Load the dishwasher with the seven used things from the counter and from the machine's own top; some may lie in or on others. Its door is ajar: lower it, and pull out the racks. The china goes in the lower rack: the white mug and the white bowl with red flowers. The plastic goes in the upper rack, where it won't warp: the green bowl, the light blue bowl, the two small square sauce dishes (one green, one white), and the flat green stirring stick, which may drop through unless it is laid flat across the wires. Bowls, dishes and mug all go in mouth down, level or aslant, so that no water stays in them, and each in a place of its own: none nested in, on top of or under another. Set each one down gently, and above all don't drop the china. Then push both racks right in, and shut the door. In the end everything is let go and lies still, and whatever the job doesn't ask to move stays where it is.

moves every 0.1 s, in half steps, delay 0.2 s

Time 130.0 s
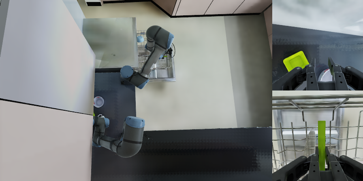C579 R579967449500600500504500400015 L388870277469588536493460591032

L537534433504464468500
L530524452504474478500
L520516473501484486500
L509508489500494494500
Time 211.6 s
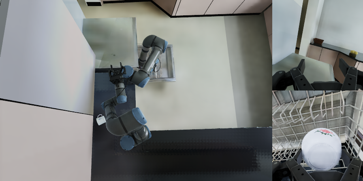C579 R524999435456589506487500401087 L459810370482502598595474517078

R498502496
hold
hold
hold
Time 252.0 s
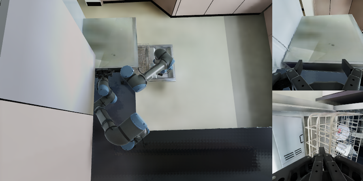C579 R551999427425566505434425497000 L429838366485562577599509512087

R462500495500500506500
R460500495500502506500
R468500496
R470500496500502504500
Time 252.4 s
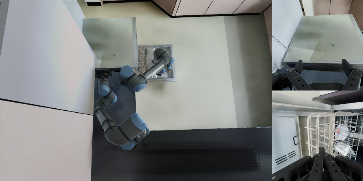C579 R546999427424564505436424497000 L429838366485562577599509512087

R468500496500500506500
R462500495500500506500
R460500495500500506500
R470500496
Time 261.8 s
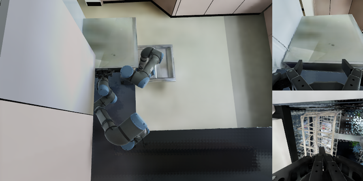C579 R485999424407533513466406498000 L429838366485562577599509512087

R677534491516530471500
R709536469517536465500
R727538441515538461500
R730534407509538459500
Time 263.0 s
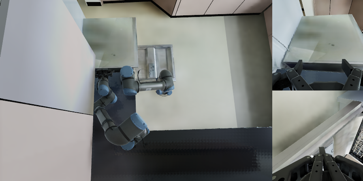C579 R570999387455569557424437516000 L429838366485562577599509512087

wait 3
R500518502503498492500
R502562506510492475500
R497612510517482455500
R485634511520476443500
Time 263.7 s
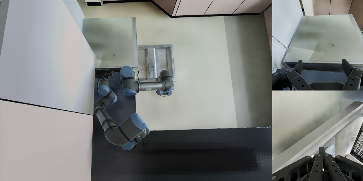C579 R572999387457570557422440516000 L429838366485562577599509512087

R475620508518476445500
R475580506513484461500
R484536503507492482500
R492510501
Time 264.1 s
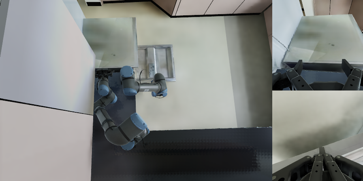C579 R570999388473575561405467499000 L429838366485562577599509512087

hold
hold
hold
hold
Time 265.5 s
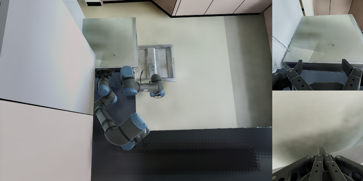C579 R568999391475575562404472496000 L429838366485562577599509512087

R495516514
R495514512
R495516514
R497512514
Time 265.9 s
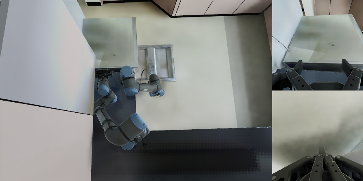C579 R567999394475575562404472496000 L429838366485562577599509512087

R501504508502502502500
R508492503
R514488503504502502500
R514482501506502504500
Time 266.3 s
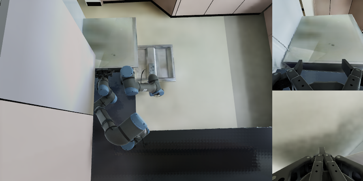C579 R566999396475574562404471496000 L429838366485562577599509512087

R518478503508502505500
R520474503508502505500
R520472505508502503500
R524470506508502503500
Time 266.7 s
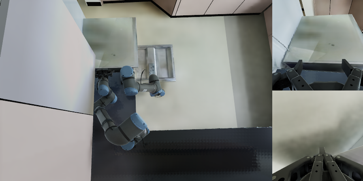C579 R568999396474571565405468497000 L429838366485562577599509512087

R524470506508502503500
R524470506508502503500
R523470508510502503500
R523468508510502503500
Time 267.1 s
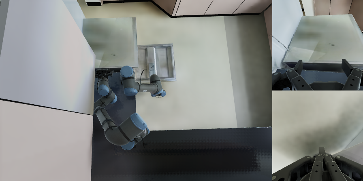C579 R570999396473568568406466496000 L429838366485562577599509512087

R523468508508502503500
R524466506508504503500
R500500500500500500500
R500500500
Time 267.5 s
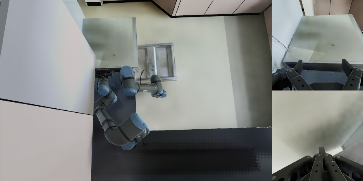C579 R571999396472565571407464496000 L429838366485562577599509512087

R492522499
R498510502
R500506500
hold
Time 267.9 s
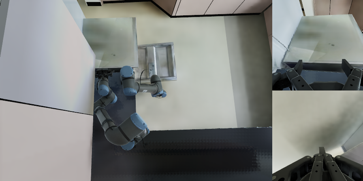C579 R571999396472565571407464496000 L429838366485562577599509512087

hold
hold
hold
hold
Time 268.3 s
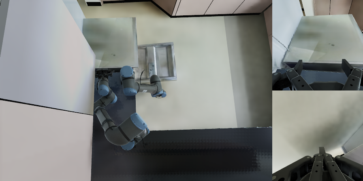C579 R571999396472565571407464496000 L429838366485562577599509512087

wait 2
R504498504498500498500
R510498507496500496500
R512492507
R512486503502500500500
R510480503506502504500
R512476503508502505500
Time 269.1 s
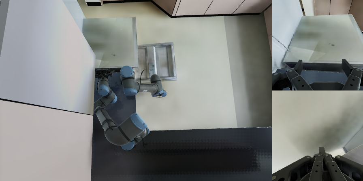C579 R572999397473566570406466497000 L429838366485562577599509512087

R514474503508502505500
R514474501508502505500
R516470503506504504500
R518470505504504506500
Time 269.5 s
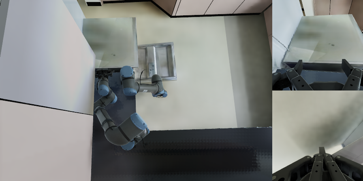C579 R574999396472563573407463496000 L429838366485562577599509512087

R518470505504504506500
R520470505506504506500
R500500500500500500500
R500500500
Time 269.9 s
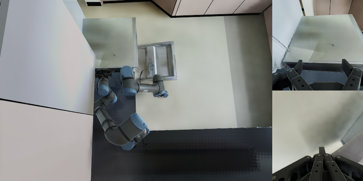C579 R575999397471561574408460497000 L429838366485562577599509512087

R492522499
R494512502
R494510500
R496502500
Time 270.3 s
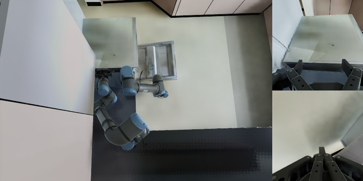C579 R576999396471561574408460497000 L429838366485562577599509512087

R496502500
R496502500
hold
hold
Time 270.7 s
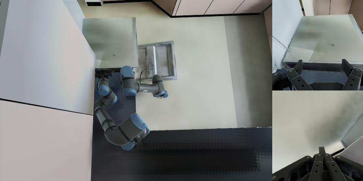C579 R575999396471561574409460497000 L429838366485562577599509512087

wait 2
R500496502500500496500
R504492506
R506486504502500498500
R512482503502500502500
R512478501504502506500
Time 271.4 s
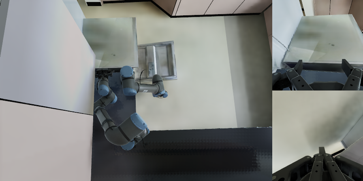C579 R575999397472561574408461497000 L429838366485562577599509512087

R514474501504504506500
R516472501504504506500
R516470503504504506500
R518470505504504506500
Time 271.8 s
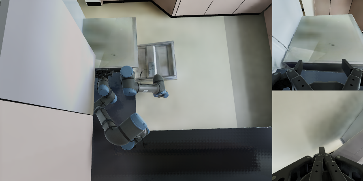C579 R576999397471559575409458498000 L429838366485562577599509512087

R518470505504504506500
R518470505504504506500
R518470505504502506500
R516472505504502504500
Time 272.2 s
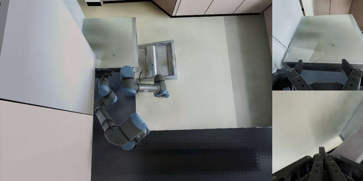C579 R577999397470557577411454499000 L429838366485562577599509512087

R500500500500500500500
R500500500
R494524500
R498512502
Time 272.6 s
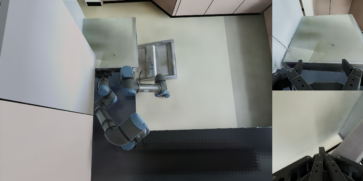C579 R577999397469556577412452499000 L429838366485562577599509512087

R498506500
hold
hold
hold
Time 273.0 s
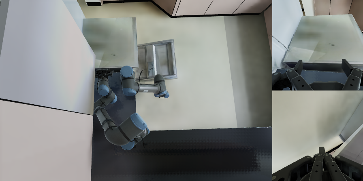C579 R577999397469556577412453499000 L429838366485562577599509512087

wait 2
R508498503500498496500
R516494505500498494500
R516488505
R514484503502502502500
R508482501502502506500
R508480501504502506500
R508478501502502504500
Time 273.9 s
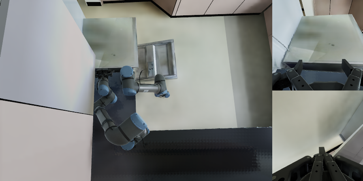C579 R579999397470556577411454499000 L429838366485562577599509512087

R508478501502502504500
R508478503502502506500
R512478505504502506500
R512476505504504504500
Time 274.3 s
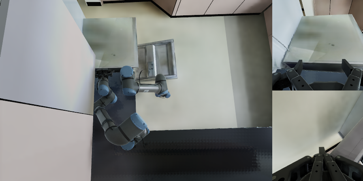C579 R579999397469554578413451499000 L429838366485562577599509512087

R512476505504504504500
R512474503
R514476503502502504500
R510476505502502506500
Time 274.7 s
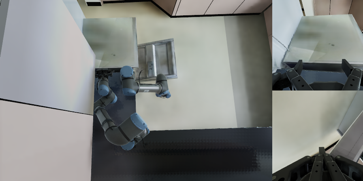C579 R580999397468552579415447500000 L429838366485562577599509512087

R508478505502502506500
R506476504504502506500
R506474504504502506500
R506474504502504506500
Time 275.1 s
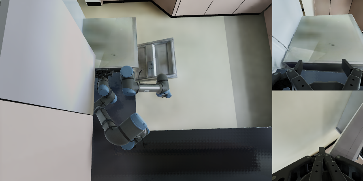C579 R581999397467551579417444501000 L429838366485562577599509512087

R504474504502504506500
R504476504502504504500
R504476504504502504500
R504476502502502504500
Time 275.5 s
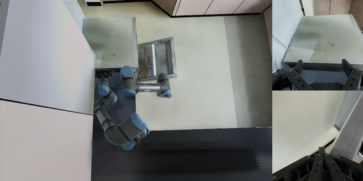C579 R580999397466549580420441502000 L429838366485562577599509512087

R504476502502502506500
R504476502502502506500
R502476504502502506500
R502476504502502506500
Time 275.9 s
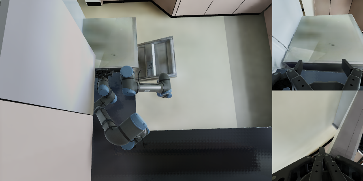C579 R580999397465547581421438503000 L429838366485562577599509512087

R502476504502502506500
R502476502502502506500
R502476502502502506500
R502476502502502506500
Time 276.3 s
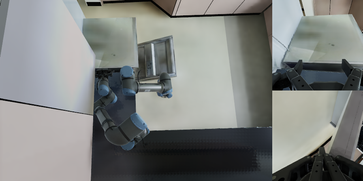C579 R579999398464546581424435503000 L429838366485562577599509512087

R500478504502502506500
R500476504502504506500
R500476504502504506500
R500476502502502506500
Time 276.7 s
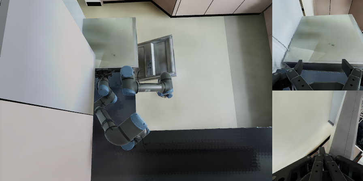C579 R579999398463544582427432504000 L429838366485562577599509512087

R500478502502502506500
R498478502
R496478502502502506500
R496478502502502506500
